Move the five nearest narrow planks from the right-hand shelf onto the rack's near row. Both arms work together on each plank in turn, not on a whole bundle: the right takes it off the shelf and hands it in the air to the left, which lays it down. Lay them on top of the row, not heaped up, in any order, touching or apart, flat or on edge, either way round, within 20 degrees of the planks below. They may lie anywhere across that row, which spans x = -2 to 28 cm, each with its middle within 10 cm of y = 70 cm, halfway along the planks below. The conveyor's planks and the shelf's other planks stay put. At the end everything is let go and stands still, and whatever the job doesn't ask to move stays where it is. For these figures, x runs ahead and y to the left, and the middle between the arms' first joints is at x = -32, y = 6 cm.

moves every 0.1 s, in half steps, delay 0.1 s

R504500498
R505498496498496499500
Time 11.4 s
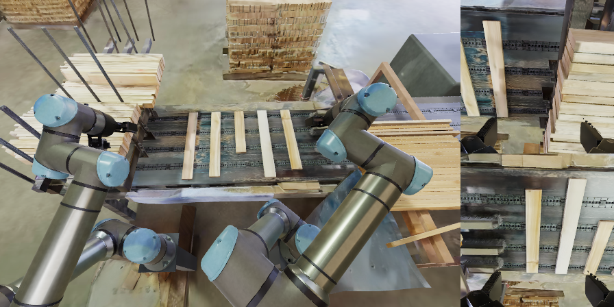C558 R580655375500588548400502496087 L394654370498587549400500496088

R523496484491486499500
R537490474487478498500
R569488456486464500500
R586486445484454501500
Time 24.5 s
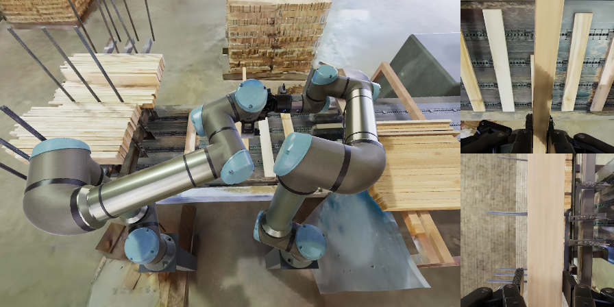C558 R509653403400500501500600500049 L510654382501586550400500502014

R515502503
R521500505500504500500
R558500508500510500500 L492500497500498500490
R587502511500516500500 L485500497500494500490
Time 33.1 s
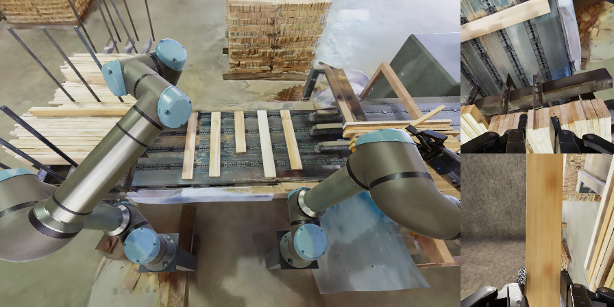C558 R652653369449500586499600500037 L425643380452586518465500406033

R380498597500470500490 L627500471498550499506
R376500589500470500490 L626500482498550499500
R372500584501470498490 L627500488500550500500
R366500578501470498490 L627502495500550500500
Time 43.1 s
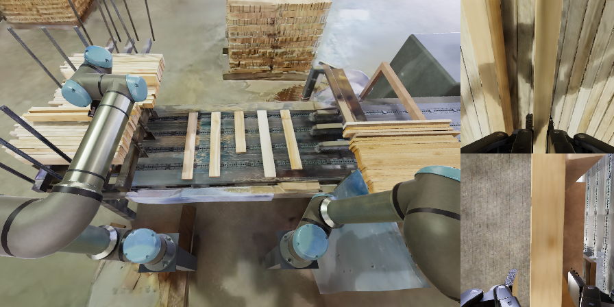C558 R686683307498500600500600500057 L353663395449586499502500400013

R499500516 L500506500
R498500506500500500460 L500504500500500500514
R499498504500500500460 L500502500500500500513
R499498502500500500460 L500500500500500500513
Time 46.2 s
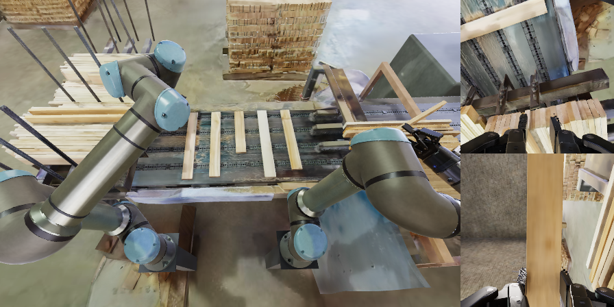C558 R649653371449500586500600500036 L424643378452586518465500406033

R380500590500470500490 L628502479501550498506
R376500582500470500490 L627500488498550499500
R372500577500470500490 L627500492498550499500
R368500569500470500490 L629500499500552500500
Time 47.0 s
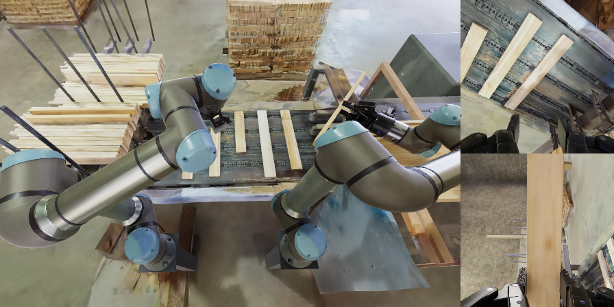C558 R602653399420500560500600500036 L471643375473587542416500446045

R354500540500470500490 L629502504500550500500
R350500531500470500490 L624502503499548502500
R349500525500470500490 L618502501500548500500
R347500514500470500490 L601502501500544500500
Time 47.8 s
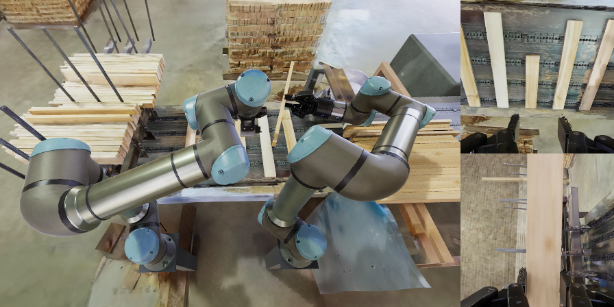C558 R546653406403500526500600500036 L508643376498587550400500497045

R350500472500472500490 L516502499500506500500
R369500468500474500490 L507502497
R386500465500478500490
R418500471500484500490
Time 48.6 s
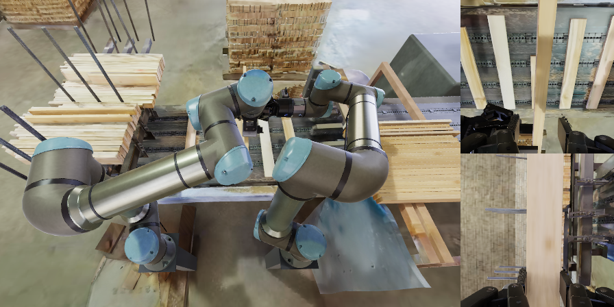C558 R510653398400500502500600500036 L510643376500587550400500501045

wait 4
L498504503
L498508506
L496524517
L494538523
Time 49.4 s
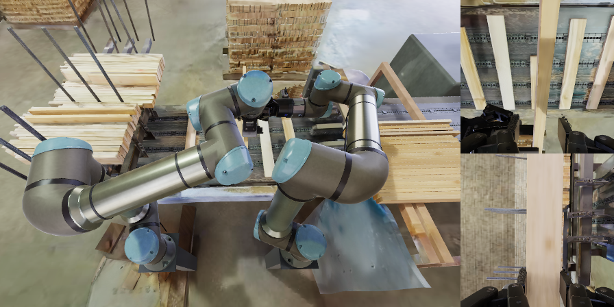C558 R510653397400501502501600500036 L510645376500587550400499501045

L495550528
L498548528
L500534522500500500460
L500520514500500500460
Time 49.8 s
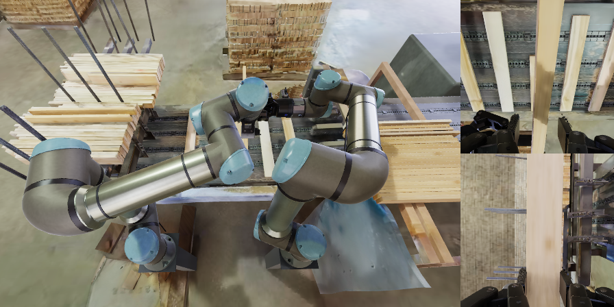C558 R510653397400501502501600500036 L510653381500587550400499501044

L499506504500500500460
L501502503500500500472
L499500502501500498486
L499500502501500498487
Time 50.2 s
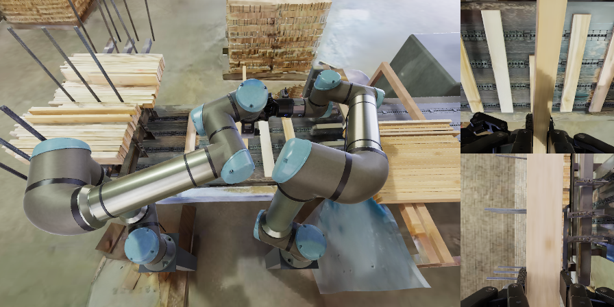C558 R510653397400501502501600500036 L510654382500587550400499501014

L500500500500500500487
L500498500500500500487
L499498502
L499500502
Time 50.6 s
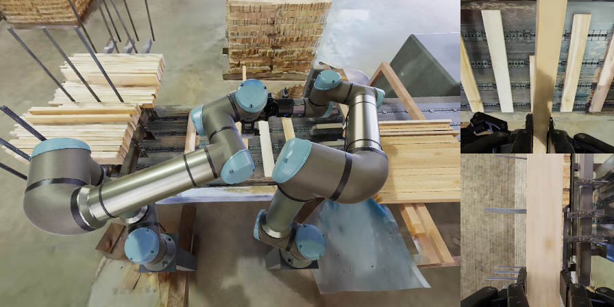C558 R510653397400501502501600500036 L510654382500587550400500501014

hold
R502500501499498502520
R503500499499498502520
R504500501500498500520
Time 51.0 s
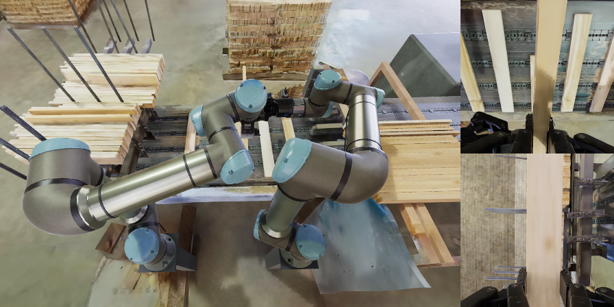C558 R510653397400500501500600500040 L510654382501587550400500501014

R506500502503500499512
R514500505500504500500
R523500506500506500500
R558502511500512500500 L492498497500498500490
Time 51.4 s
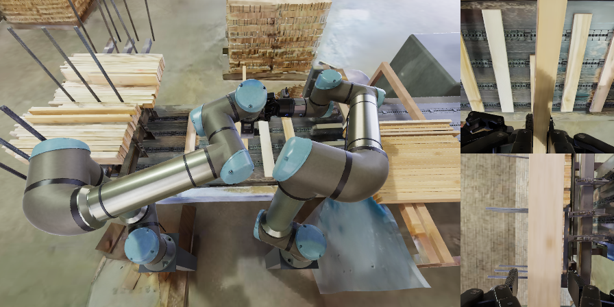C558 R511653397400500502500600500056 L510655382501587550400500501014

R586500513500516500500 L486498495500496500490
R629500511500524500500 L462498491500482500490
R645500508500528500500 L447498488500470500490
R664502499501532498500 L415494483500454500490
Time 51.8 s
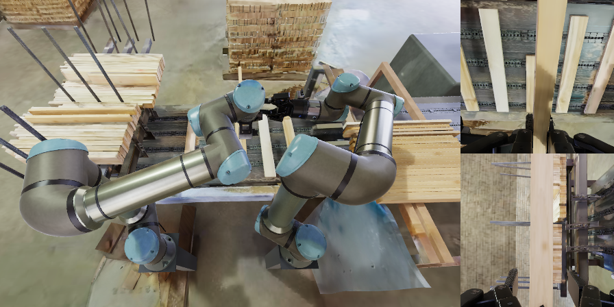C558 R525653399401500511500600499056 L507654381499587550400500498014

R664500494500532500500 L398492479500446500490
R663500481500532500500 L372486478501442498490
R660500476500532500500 L361484480501442498490
R654502467501532498500 L349482483500442500490
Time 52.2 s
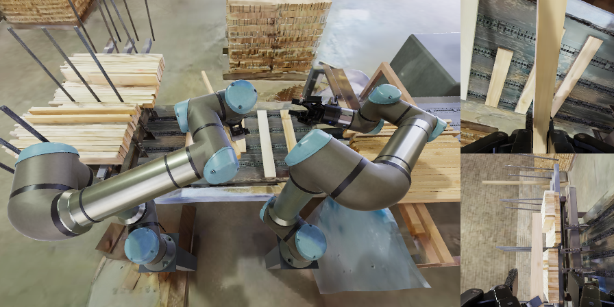C558 R558653398406500533500600499056 L486653377481587546407500462014

R651502463500532500500 L348482485500440500490
R647500456500532500500 L345484488500440500490
R645500452500532500500 L346486491503440499490
R638500447500532500500 L346492494502440501490
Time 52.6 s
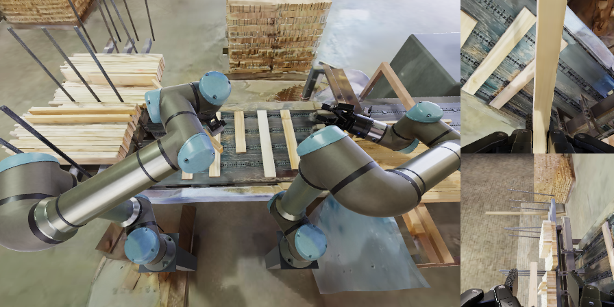C558 R585653390414500551500600500056 L458650375465586536428499431014

R636502443500532500500 L346494494502440501490
R632502438500532500500 L345498496500442500490
R629500436500532500500 L345498496500442500490
R627500432500532500500 L345498500500442500490
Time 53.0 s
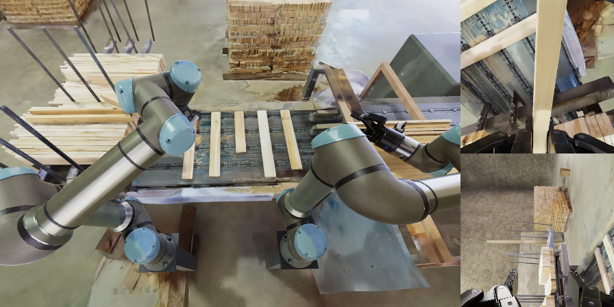C558 R610653380426500568500600500056 L429650374453586521459500409014

R628500428500532500500 L347498504502440501490
R624502422500532500500 L347500511502448501490
R622502419500532500500 L348500517500456500490
R618502414500532500500 L347500525500474500490
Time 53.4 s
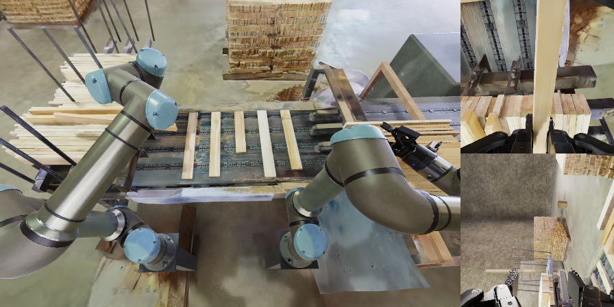C558 R632653367442500581500600500056 L401650375449586504493500400014

R617500411500532500500 L348498531500486500490
R615500404500532500500 L354500533
R612500400500532500500 L361500533
R608502392500532500500 L382500530
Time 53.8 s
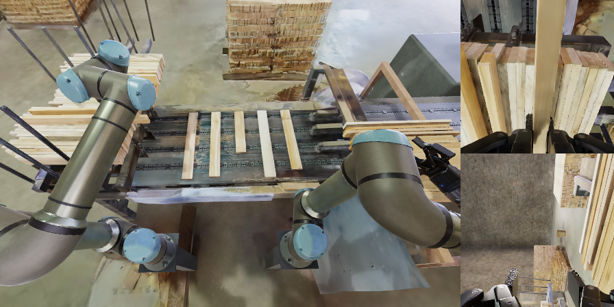C558 R653653350459500591500600500056 L374650380449586499502500400014

R604502387500532500500 L399500527
R600502379500532500500 L429502522
R596500374500534500500 L448504515
R584506378500530500500 L473514508
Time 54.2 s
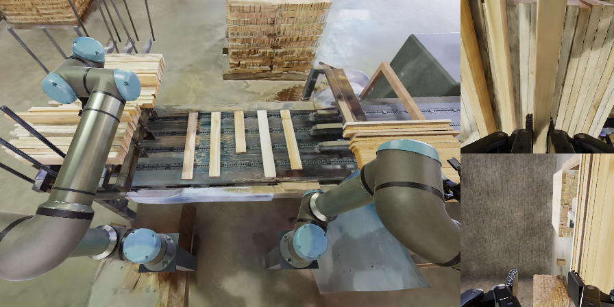C558 R672653329478500598500600500056 L357650384449586499502500400014

R573512383500528500500 L484524506
R555534406500520500500 L496538502
R539550425500518500500 L499542502
R521562459500510500500 L500540500
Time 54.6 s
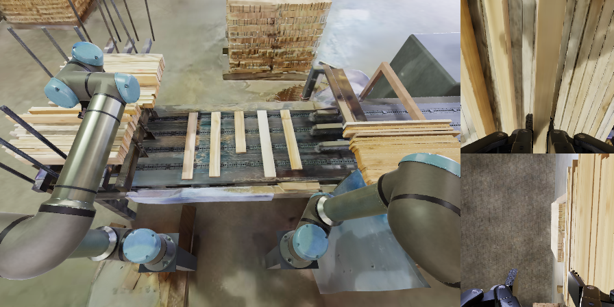C558 R684656310494500600500600500056 L354655385449586499502500400014

R511562476 L499534502
R506546492 L500520500
R503530495 L500512500
R501512498
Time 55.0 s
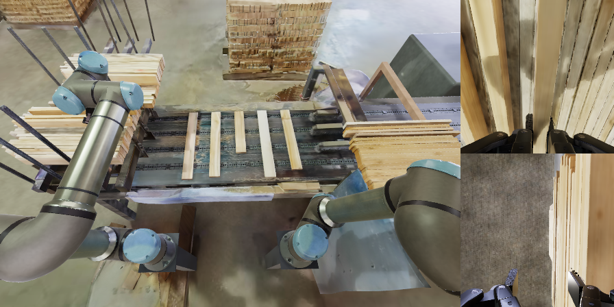C558 R686665306497500600500600500056 L354661385449586499502499400014

R501506498
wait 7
R500506500
R499510502
R499530504 L500504500
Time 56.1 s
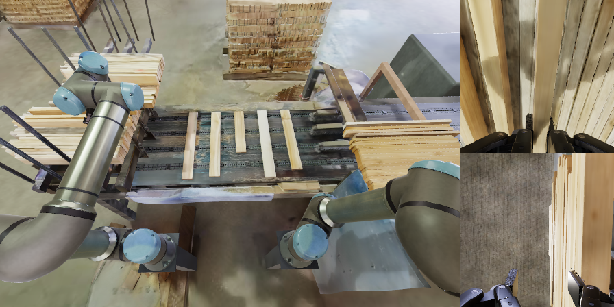C558 R686667306497500600500600500056 L354661385449586499502500400014

R500546507 L500506500
R499564512 L500506500
R498570513 L500506500
R498560518 L500506500
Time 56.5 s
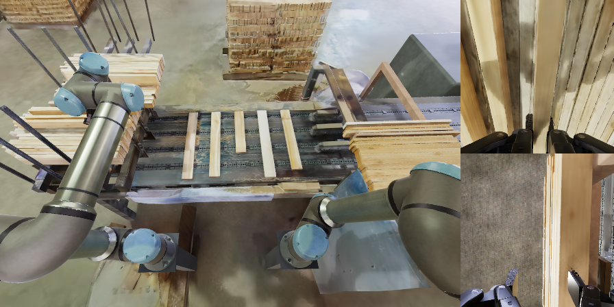C558 R686674306498500600500600500056 L354662385449586499502500400014

R499546523 L500506500
R498522528 L500506500
R498512530 L500506500
R499502523 L500506500
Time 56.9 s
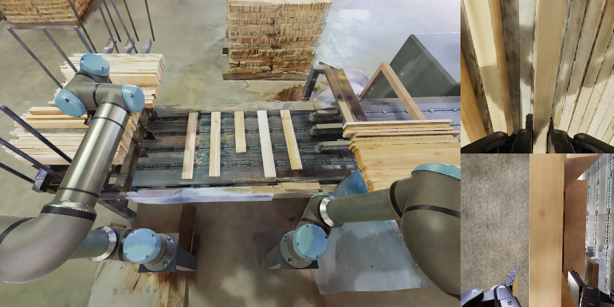C558 R686683310498500600500600500056 L354663385449586499502500400014

R499500516 L500504500
R500498507500500500460 L500504500500500500514
R498498506500500500460 L500502500500500500513
R498498503500500500460 L500502500500500500513
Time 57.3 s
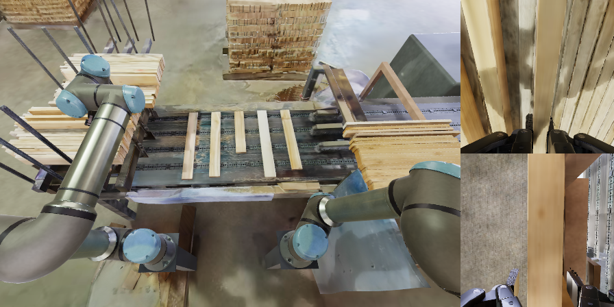C558 R686683313498500600500600500046 L354663385448586499502500400017

R498498503500500500462 L500502500500500500505
R499498502500500500463
R499498502500500500463
R499498502500500500463
